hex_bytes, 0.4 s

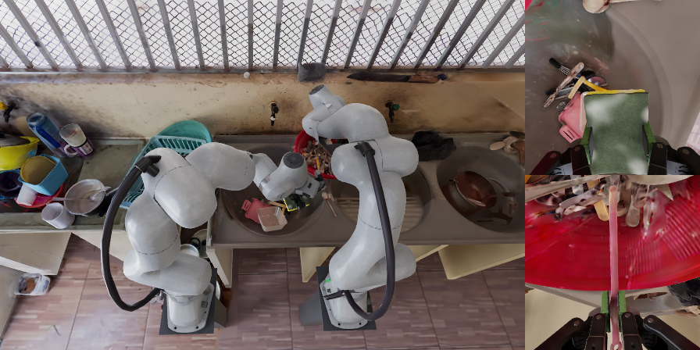R 415 1063 779, 54 80 -26, 43 0 90, 12. L 165 1100 526, 16 99 5, 31 0 -95, 55. Camera 1217, 1 86 51, 100 -2 0

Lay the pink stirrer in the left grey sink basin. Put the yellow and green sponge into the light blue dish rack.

6157F96EE8037ED807FFF7717A678E800800800D3B
